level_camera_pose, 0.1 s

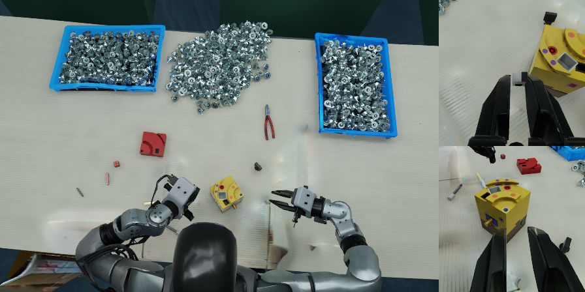R 158 1007 184, -89 34 30, 32 0 95, 17. L -59 1023 208, 53 60 59, 76 -2 -65, 12. Camera 1158, 1 95 31, 100 -1 0
R539752296411534530532500595017 L485756302553560559576498435012

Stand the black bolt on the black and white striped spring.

R539752296411534530532500595016 L494756298561560552567497426000
